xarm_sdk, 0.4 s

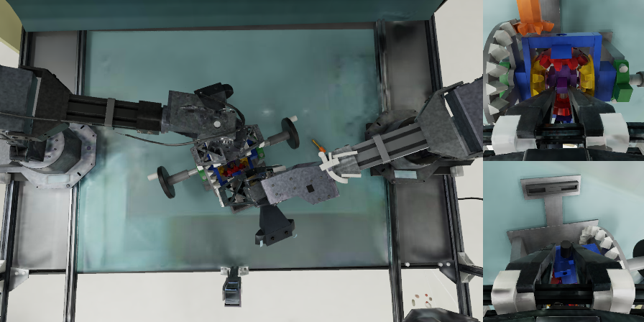R -103 -22 101, 10 25 -96, -34 92 20, 22. L -37 8 122, -5 1 -100, 35 -94 -3, 15. Camera -161 -10 797, 16 -2 -99, -2 -100 2
right.set_servo_cartesian([-103.5, -22.2, 101.1, 168.2, 10.2, -161.6])
right.set_gripper_position(304)
left.set_servo_cartesian([-36.8, 8.3, 121.7, -178.3, 2.1, 20.6])
left.set_gripper_position(211)

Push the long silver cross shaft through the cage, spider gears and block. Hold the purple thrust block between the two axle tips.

right.set_servo_cartesian([-110.6, -24.6, 111.6, 167.8, 10.4, -161.4])
right.set_gripper_position(296)
left.set_servo_cartesian([-36.9, 7.1, 162.5, -178.7, 2.2, 20.6])
left.set_gripper_position(212)
